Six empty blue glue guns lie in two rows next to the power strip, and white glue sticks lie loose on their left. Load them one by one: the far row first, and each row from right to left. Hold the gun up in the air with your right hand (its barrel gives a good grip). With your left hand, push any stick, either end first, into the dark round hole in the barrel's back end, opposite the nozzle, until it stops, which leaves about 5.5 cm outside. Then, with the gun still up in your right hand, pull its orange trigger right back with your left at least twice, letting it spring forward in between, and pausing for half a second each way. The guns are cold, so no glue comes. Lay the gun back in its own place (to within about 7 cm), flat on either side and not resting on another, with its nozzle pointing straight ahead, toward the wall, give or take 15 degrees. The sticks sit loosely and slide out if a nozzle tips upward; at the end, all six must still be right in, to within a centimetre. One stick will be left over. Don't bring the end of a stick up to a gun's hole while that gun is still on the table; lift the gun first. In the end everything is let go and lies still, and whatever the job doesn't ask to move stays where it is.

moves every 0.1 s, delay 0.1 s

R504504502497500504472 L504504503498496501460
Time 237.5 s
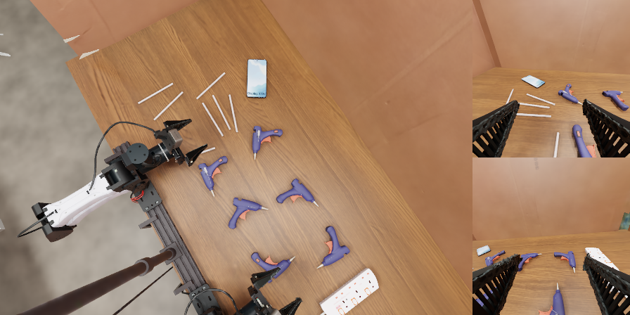C578 R539699209581503558557512419082 L475705317584510553553494416080

R508509504495500507472 L507509507497492502460
R513511506491501512487 L510517513494484504475
R515506506490501514500 L509521519492477505493
R517501507489501514500 L506526523491472507500
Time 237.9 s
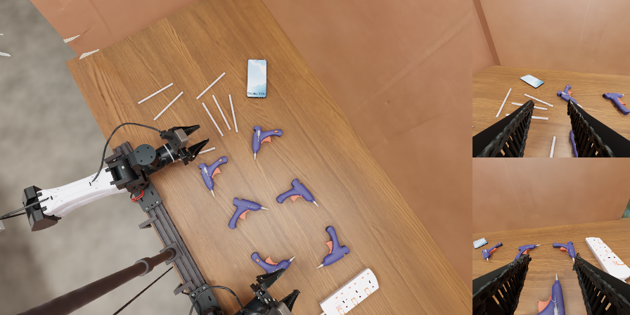C578 R542706211580522557555513418062 L481707317581514557558491419045

R518501507489501514500 L502527526491468508500
R518503508488501515500 L503518527492467505500
R519504508487501515500 L508504527494467500500
R520502509487501515500 L510500526494468498500
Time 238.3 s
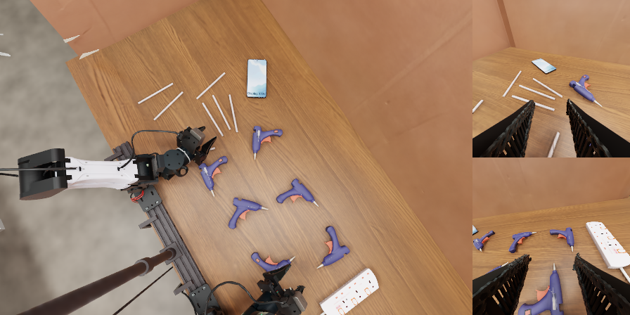C578 R547712213572548551552513415062 L483719323560532574579495438045

R521503509488501514500 L511501523494469497500
R521502509488501514500 L513501521495470496500
R521503509488501514500 L515502520495470495500
R522503510488501514500 L516503519495471494500
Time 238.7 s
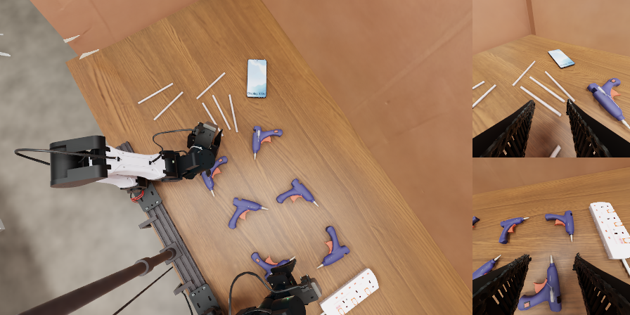C578 R552719215555574539548511413062 L487726329529545585594502466045

R523502511488500513500 L518502518496471493500
R523504511488500514500 L519503518496471492500
R524505511488500514500 L521504518497471491500
R524506512488500514500 L521504519498471490500
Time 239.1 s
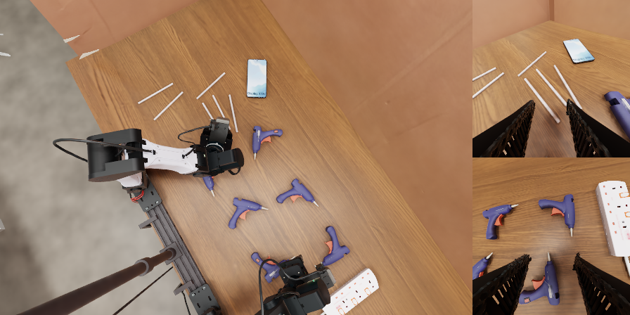C578 R557723217536589527545508411062 L492731333503553585599508492045

R524507512488500514500 L521506520498471490500
R523508512488500514500 L520506518500475490500
R523508512488500513500 L519506516501479490500
R519504510492500508500 L514505511501486491500
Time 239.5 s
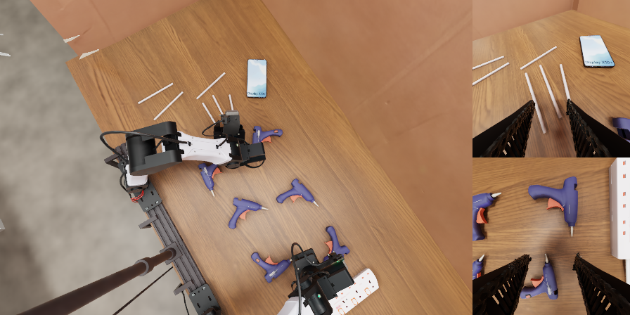C578 R562728219516598513544505410062 L496734337484555582599507515045

R517503509493500506500 L510502508501491492500
R514503508493500506500 L506500505501495495500
R515504509493500506500 L504499504501497497500
R513505507494500506500 L504500504
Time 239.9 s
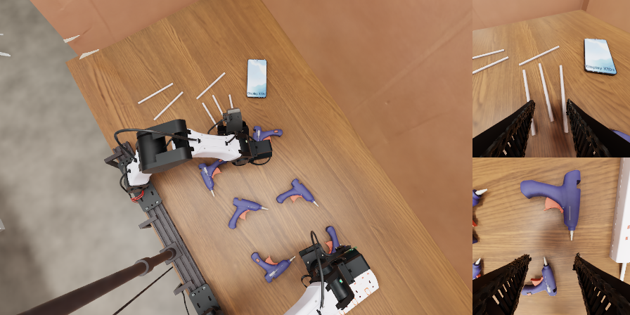C578 R566730221506600505544502410062 L497734337482556581598502520045

R512504507496500504500 L504500504
R512504507496500503500 L503500504
R511504506496500504500 L501500503
R511505506496500504500
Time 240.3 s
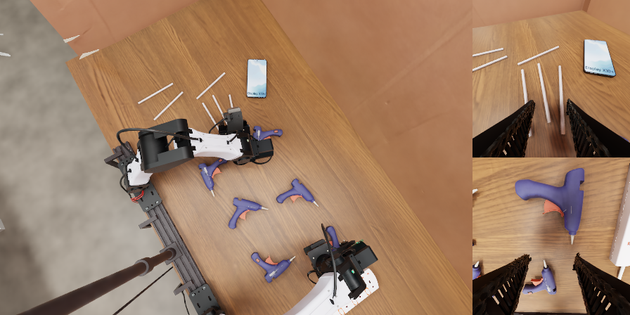C578 R568731222500600501544501410062 L498735338482556581598501521045

R509504505497500501500
R507502504
R505500503
R505499504
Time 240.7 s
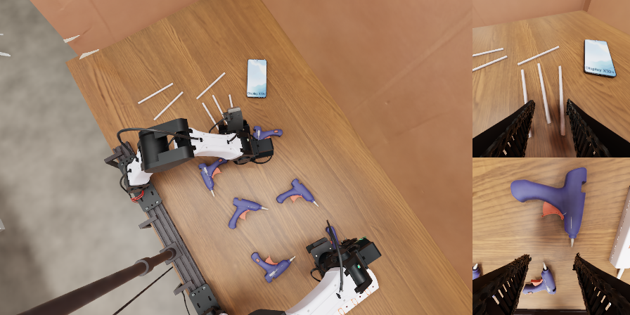C578 R569732222498600500544501410062 L498735338482556581598501521045

R505499504
R503500503
R501501501
hold
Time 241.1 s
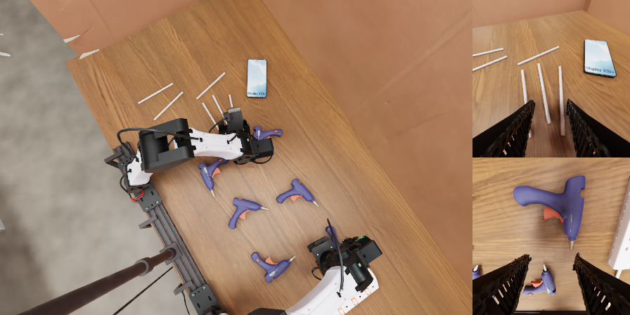C578 R570732223500600499544500410062 L498735338482556581598501521045

hold
hold
hold
R508506496
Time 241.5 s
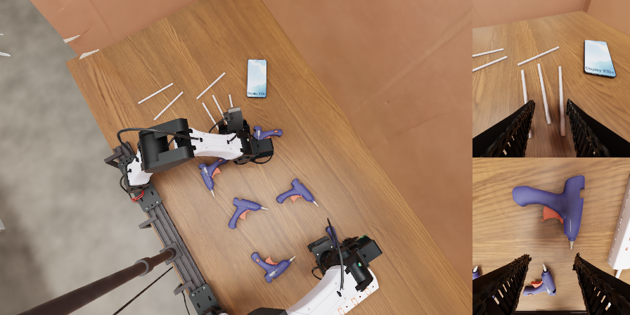C578 R570732223500600499544499410062 L498735338482555581598501521045

R516511491
R524520485500501501500
R529526481
R525521483
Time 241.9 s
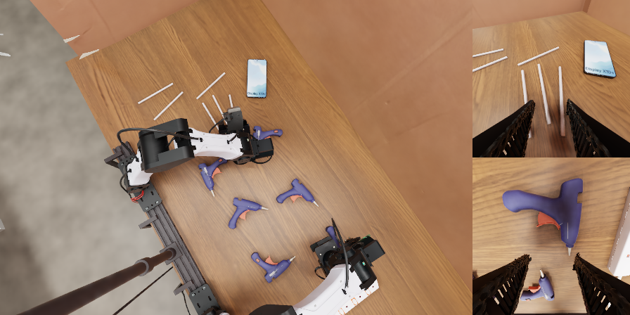C578 R576739220498600498542499409062 L498735338482555581598501521045

R515521489
R509522495
R505520496
R498519493
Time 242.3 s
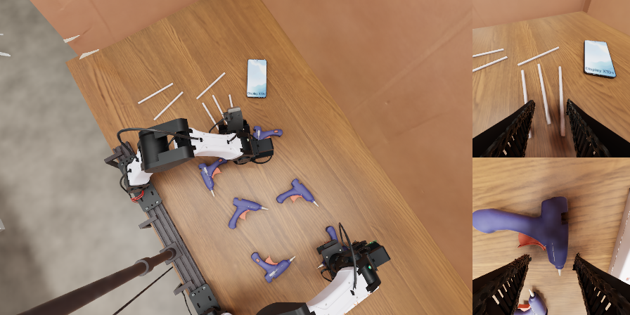C578 R580744220501600500542499409062 L498735338482555581598501521045

R494516491499499503500
R495515491
R495514491
R494514491
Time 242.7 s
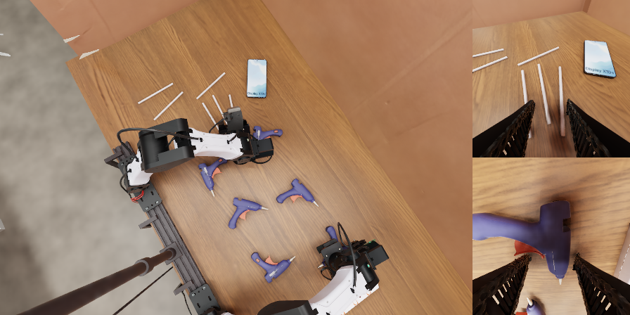C578 R580746220501600500543499410062 L498735338482555581598501521045

R494513491
R494513491
R495512491
R494511491
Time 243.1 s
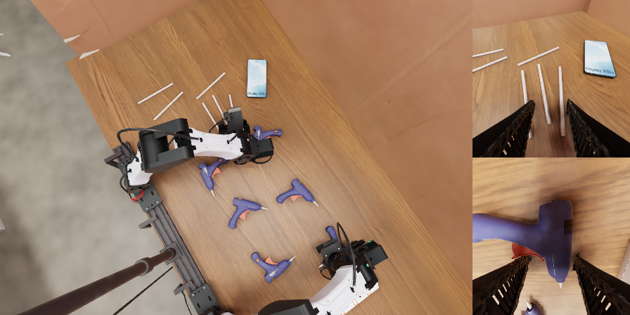C578 R580747220500600500543500410062 L498735338482555581598501521045

R494511491
R494511491
R494511491
R494511491
R494511491499500502460
R494511491498500502460
R495510487496500502460
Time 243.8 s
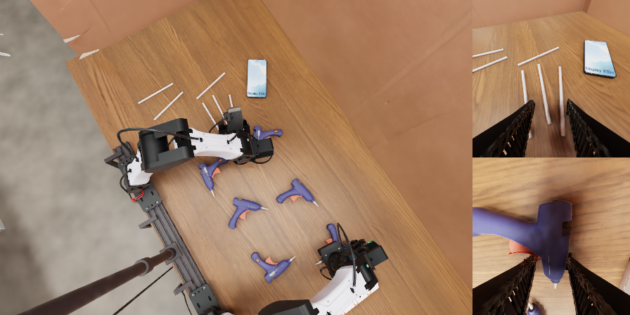C578 R580747222500600504543503410031 L498735338482555581598501521045

R495510485495500502470
R495510485495500502470
R495511485495500502470
R495505485495497501490
R495500485495493501490
R495497485495486501490
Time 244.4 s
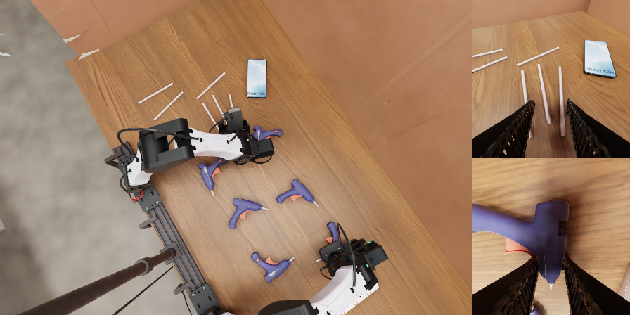C578 R580747222500600504545503411031 L498735338482555581598501521045

R497494486495480501490
R499491487496476501490
R503489492497473499490
R510489496499472498490
